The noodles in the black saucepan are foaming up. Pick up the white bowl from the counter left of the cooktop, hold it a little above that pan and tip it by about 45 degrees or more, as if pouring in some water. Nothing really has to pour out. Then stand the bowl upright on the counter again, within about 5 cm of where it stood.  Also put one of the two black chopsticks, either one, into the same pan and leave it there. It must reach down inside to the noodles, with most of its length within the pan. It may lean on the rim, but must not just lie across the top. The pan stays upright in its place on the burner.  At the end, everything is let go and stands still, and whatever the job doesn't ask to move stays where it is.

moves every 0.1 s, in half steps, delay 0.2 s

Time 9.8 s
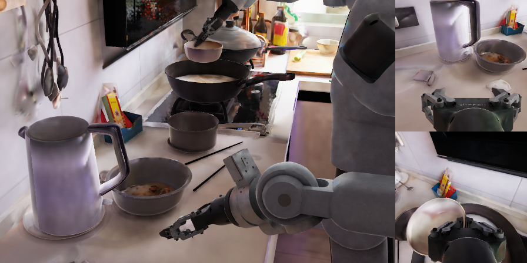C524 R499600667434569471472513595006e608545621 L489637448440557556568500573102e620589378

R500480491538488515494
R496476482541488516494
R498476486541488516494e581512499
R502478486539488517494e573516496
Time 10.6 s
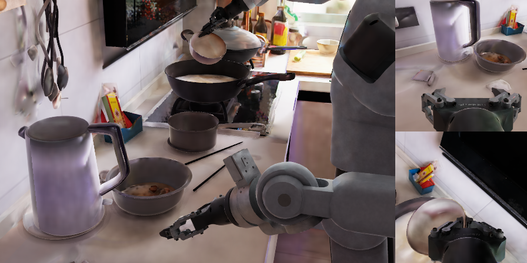C524 R501593673420560502468454583006e635546621 L489637448440557556568500573102e620589378

R507496483538490515494
R507496481540490514494
R507500486531492510494
R505500487524494509494
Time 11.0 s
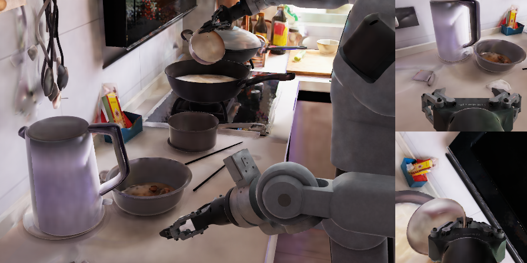C524 R501589671413547512470428562006e645548619 L489637448440557556568500573102e620589378

R505502496513498505494
R505508497
R503506501
R504506503
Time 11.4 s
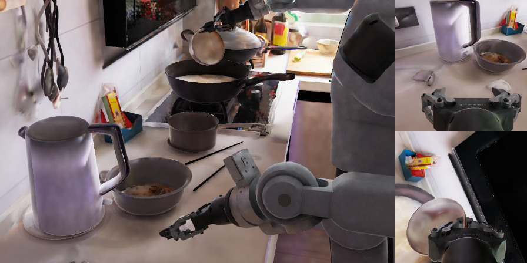C524 R501588669410541515472419551006e650549618 L489637448440557556568500573102e620589378

R504506503
R504504503
hold
hold
hold
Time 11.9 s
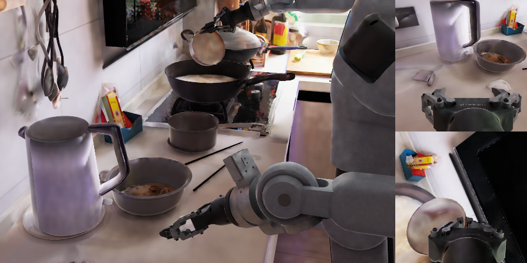C524 R502589669410541515472419551006e649549618 L489637448440557556568500573102e620589378

R499504503488502494494
R498508505478504491494
R494504512465508488494
R493504514457510485494
R493504519455512484494
R493504519452512483494
